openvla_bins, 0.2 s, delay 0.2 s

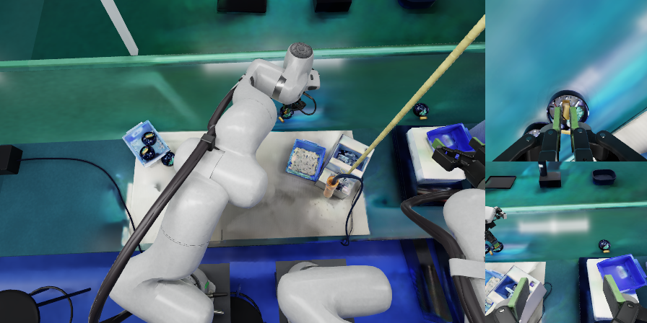R 539 -53 785, -3 -60 80, 100 -4 1, 91. L 179 -214 1215, 2 33 95, 77 60 -22, 14. Camera 1114, -2 -33 -95

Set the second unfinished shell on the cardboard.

128 128 128 128 128 128 255 128 128 128 127 128 128 192
